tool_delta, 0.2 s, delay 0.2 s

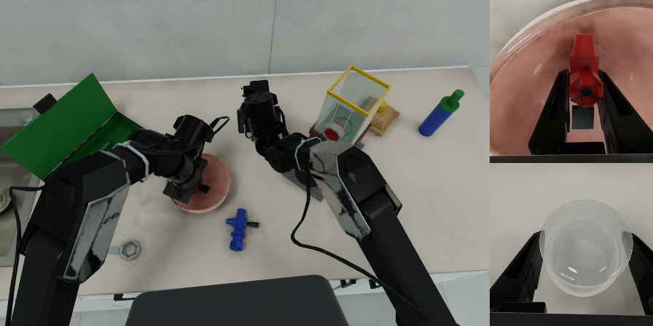R 27 656 507, -11 49 86, 99 0 12, 60. L -115 677 302, 9 97 20, 43 -22 88, 20. Camera 722, 0 88 47, 100 0 0

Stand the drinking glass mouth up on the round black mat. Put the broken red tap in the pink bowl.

R498500500499499499459 L498501498498499500515
